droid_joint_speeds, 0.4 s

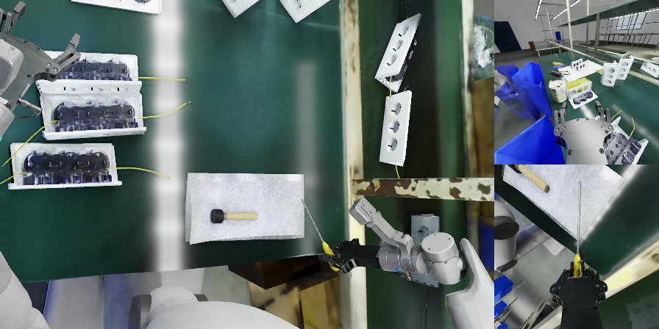R joints 71 108 -95 -123 39 50 60, 175 -347 52, -14 32 -94, 68 -65 -33, 17. L joints 2 11 -30 -126 0 48 -49, 465 311 223, 93 -29 -23, -30 -96 0, 70. Camera 257 251 851, 10 -40 -91, 14 -90 41

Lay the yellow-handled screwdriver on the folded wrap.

[0.01, -0.52, 0.10, -0.03, -0.19, 0.14, 0.01, 1.00, 0.00, 0.00, 0.00, 0.00, 0.00, 0.00, 0.00, 0.00]
